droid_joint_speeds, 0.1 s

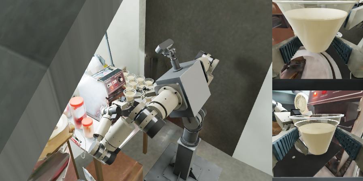R joints 134 -107 19 93 -37 -36 -138, 346 87 237, 65 76 -5, 76 -65 0, 69. L joints -144 -53 152 -125 -66 30 28, 357 104 199, 11 -95 -29, -99 -10 -2, 60. Camera -393 1072 1117, 48 -67 -56, -81 -58 0

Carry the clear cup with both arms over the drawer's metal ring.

[-0.02, -0.14, 0.05, -0.31, -0.26, 0.26, 0.15, 0.13, 0.07, 0.09, -0.23, -0.01, -0.34, 0.11, 0.28, 0.36]
